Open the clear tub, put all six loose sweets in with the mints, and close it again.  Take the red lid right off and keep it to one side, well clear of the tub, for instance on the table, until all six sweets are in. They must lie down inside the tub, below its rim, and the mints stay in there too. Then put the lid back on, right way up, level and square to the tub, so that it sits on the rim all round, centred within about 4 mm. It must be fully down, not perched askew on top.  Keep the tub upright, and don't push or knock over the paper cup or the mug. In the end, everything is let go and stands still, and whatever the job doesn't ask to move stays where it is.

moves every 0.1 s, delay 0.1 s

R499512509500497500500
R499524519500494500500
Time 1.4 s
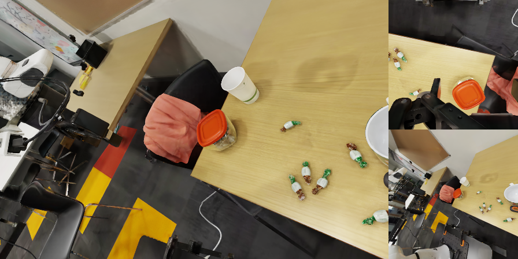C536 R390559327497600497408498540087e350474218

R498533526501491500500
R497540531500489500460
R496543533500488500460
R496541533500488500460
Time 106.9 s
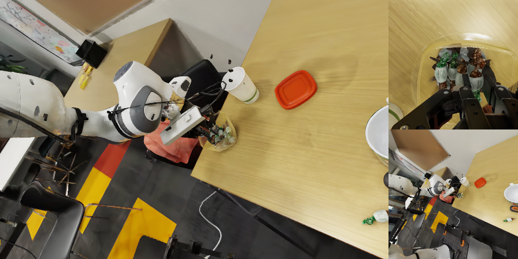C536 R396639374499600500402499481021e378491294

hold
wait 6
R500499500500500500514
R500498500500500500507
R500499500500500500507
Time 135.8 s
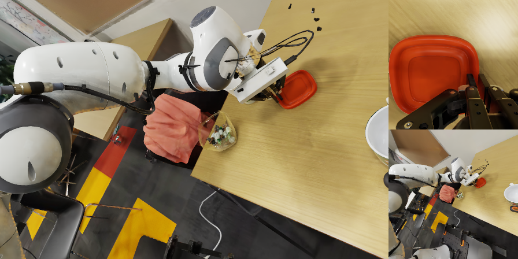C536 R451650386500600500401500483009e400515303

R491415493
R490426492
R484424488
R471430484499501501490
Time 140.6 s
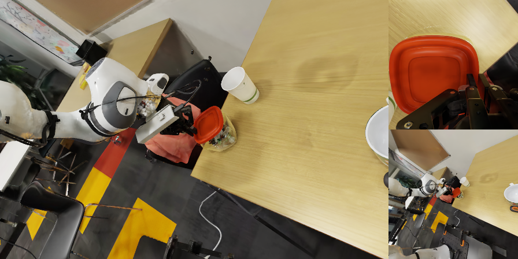C536 R387627374500600500401500486009e372484286

R500502501
R500502501
R501502501
R501502501
R501502501
R500502501
R500502502
R500502502
R500505501
R501508501
R501510501
R501509502
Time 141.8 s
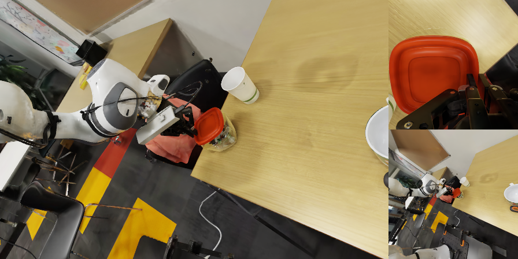C536 R387628373500600499401499487009e373484287

R501509502
R501508501
R501507501
R501505501
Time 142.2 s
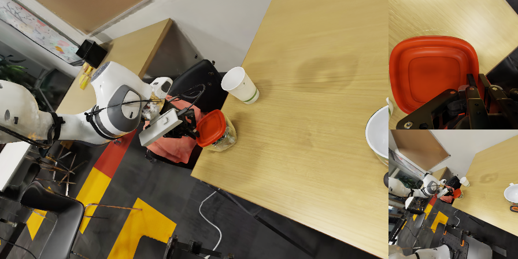C536 R387630373499600499401499487009e373485288

R501503501
R501502501
R501501501
hold
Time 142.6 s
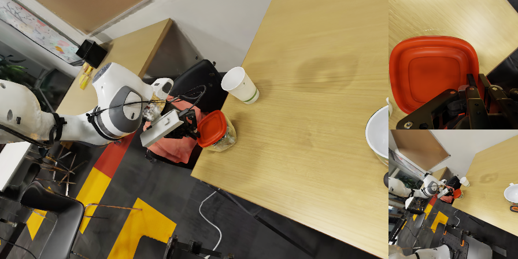C536 R387631373499600500401499487009e373486289

hold
hold
hold
R500500499500500500514
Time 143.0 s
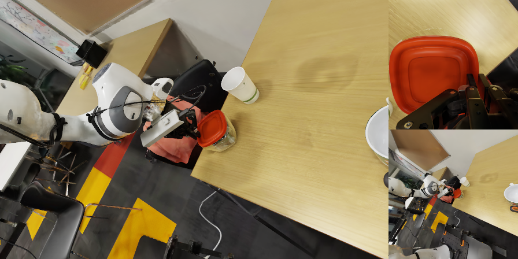C536 R387631373499600500401499487009e374486289

R499499498500500500507
R499499498500500500507
R499498498
R499489497
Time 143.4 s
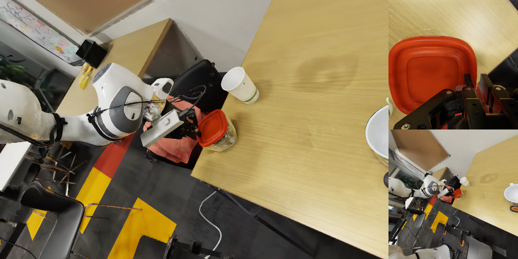C536 R387631373499600500401499487016e374486289

R498480496
R500463498500500500513
R501447499500500500513
R500437497499500500540
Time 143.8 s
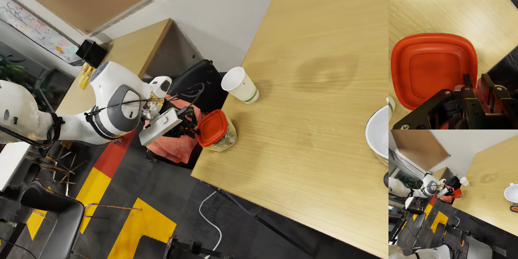C536 R387628374500600501401500487023e373484287

R498434496498500501540
R495450495498500502540
R493468495498500502540
R493484495499500503540
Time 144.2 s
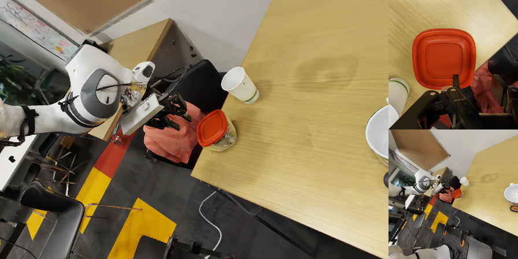C536 R389613374502600501401503487049e370479279

R493493495498500503534
R493495495498500503526
R493495495498499503517
R494495496499499503509
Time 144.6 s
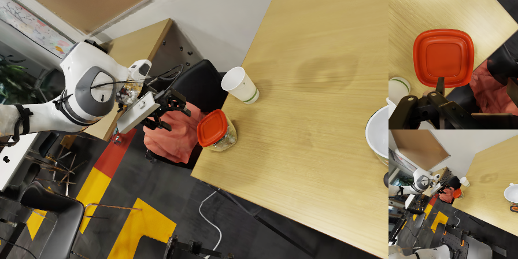C536 R388611374502600500401502488083e369478277

R496494498
R499495499
R501496499
hold
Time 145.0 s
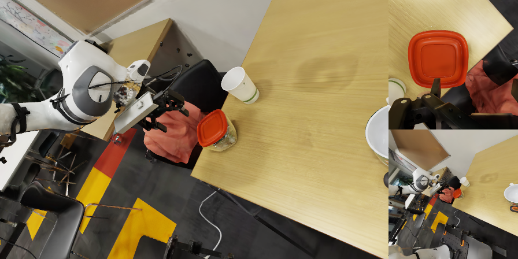C536 R387610373500600500401500487087e369478277

hold
hold
hold
hold
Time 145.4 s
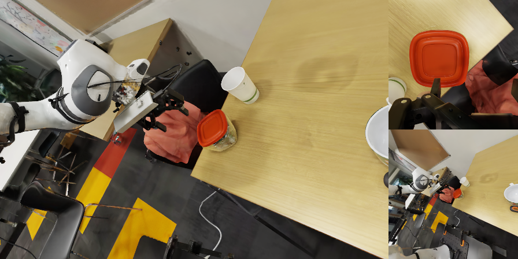C536 R387610373499600500401499487087e369478276

hold
hold
hold
hold
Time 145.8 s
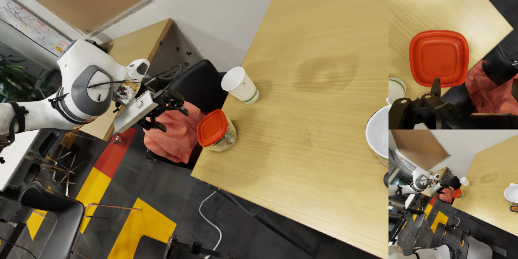C536 R387610373499600500401499487087e369478276

hold
hold
hold
hold
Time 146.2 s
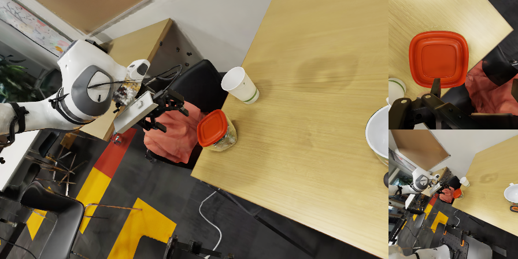C536 R387610373499600500401499487087e369478276

hold
hold
hold
hold
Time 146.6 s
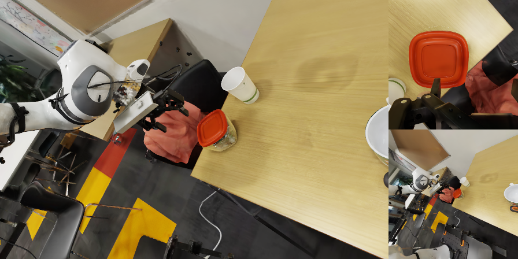C536 R387610373499600500401499487087e369478276

done
